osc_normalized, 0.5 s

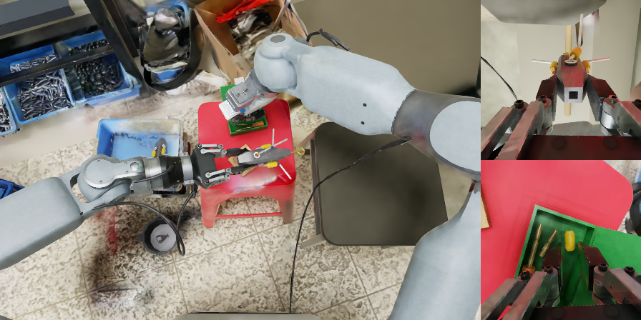R 553 19 438, 10 28 -96, 80 55 24, 19. L 390 -9 566, 21 -95 -21, 98 22 0, 29. Camera 154 3 1285, 31 1 -95, 0 -100 -1

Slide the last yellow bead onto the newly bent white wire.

[-0.001, 0.005, -0.005, -0.007, -0.004, 0.000, 1.00, 0.000, 0.000, 0.000, 0.000, 0.000, 0.000, 1.00]
